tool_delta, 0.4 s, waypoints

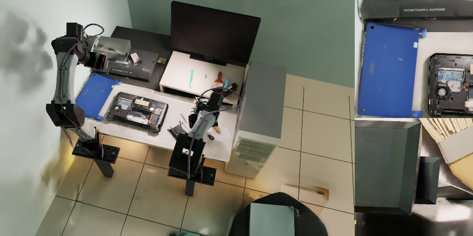R 110 1204 687, -12 91 39, 99 6 16, 71. L -366 978 854, 11 88 46, 98 -1 -22, 94. Camera 1284, 0 86 51, 100 0 0

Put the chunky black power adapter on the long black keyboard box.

R547487459503516493459 L500500500
